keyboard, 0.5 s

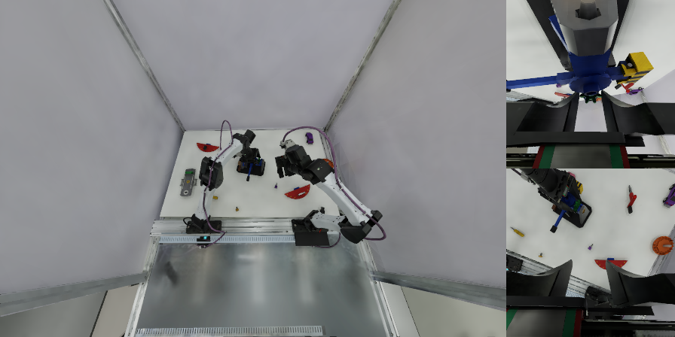R 146 693 383, -26 73 63, 93 3 36, 69. L 11 866 545, 28 96 7, 18 -13 97, 44. Camera 970, -2 87 49, 100 2 0

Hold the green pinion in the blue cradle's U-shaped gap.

R> d3 f7 w11 q1 x1 L> a1 x44
